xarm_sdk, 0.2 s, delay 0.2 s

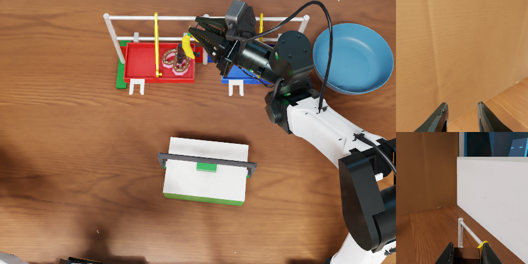R 450 39 291, 46 89 9, 89 -46 -1, 21. L 127 571 303, 55 83 -4, 83 -55 0, 24. Camera 28 32 901, 33 1 -94, 1 -100 -1
right.set_servo_cartesian([450.0, 39.3, 291.4, -5.2, -84.7, -112.1])
right.set_gripper_position(197)
left.set_servo_cartesian([126.6, 571.4, 302.7, 175.8, -87.6, 60.6])
left.set_gripper_position(223)

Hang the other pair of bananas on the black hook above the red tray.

right.set_servo_cartesian([453.1, 47.7, 236.4, -32.2, -86.1, -84.1])
right.set_gripper_position(91)
left.set_gripper_position(229)
